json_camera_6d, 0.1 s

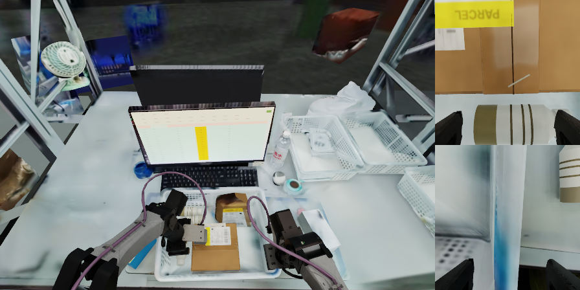R 193 358 697, 1 51 86, 100 -9 5, 49. L -109 347 777, 28 64 71, 2 74 -67, 63. Camera 880, 0 -68 -73
{"right": {"position": [0.193, 0.358, 0.697], "rotation": [-0.097, -0.854, 0.510, 0.995, -0.086, 0.045], "gripper": 0.049}, "left": {"position": [-0.109, 0.347, 0.777], "rotation": [0.960, -0.198, -0.196, 0.015, 0.740, -0.673], "gripper": 0.063}}

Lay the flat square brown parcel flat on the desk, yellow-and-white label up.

{"right": {"position": [0.190, 0.361, 0.715], "rotation": [-0.056, -0.886, 0.460, 0.998, -0.044, 0.038], "gripper": 0.049}, "left": {"position": [-0.110, 0.369, 0.790], "rotation": [0.963, -0.202, -0.178, 0.024, 0.724, -0.690], "gripper": 0.062}}
